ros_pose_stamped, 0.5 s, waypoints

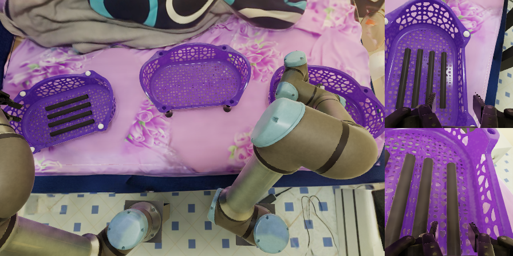R 467 -464 39, -40 -41 -82, -88 41 23, 46. L 389 681 239, -5 -45 -89, -92 -33 22, 57. Camera 121 1 1034, 27 3 -96, 2 -100 -3
right_pose: {position: {x: 0.4674, y: -0.4637, z: 0.0387}, orientation: {x: 0.540, y: -0.786, z: 0.058, w: 0.297}}
right_gripper: {position: 0.0460}
left_pose: {position: {x: 0.3888, y: 0.6813, z: 0.2395}, orientation: {x: 0.810, y: -0.539, z: 0.105, w: 0.207}}
left_gripper: {position: 0.0566}

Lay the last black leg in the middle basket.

right_pose: {position: {x: 0.4684, y: -0.4637, z: 0.0744}, orientation: {x: 0.539, y: -0.786, z: 0.059, w: 0.297}}
right_gripper: {position: 0.0562}
left_pose: {position: {x: 0.3889, y: 0.6813, z: 0.2394}, orientation: {x: 0.810, y: -0.539, z: 0.105, w: 0.207}}
left_gripper: {position: 0.0562}
